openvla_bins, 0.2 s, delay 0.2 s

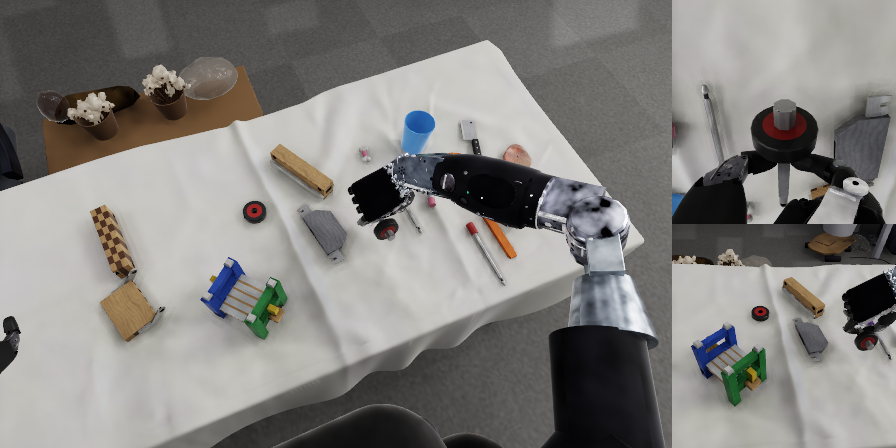R 79 -12 802, -9 30 95, -91 36 -19, 9, tips 27 26 141, 16 58 139, 2 26 75, -14 30 76, -32 34 79. L -497 127 636, -20 -43 88, -28 -84 -47, 34, tips -15 20 141, -5 77 137, 6 33 70, 22 35 69, 39 39 69. Camera 764, 1 -45 -89

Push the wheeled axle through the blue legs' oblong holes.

122 131 123 123 127 140 0 128 128 128 128 128 128 128 128 128 128 128 128 128 128 128 144 125 127 127 133 129 96 128 128 128 128 128 128 128 128 128 128 128 128 128 128 128
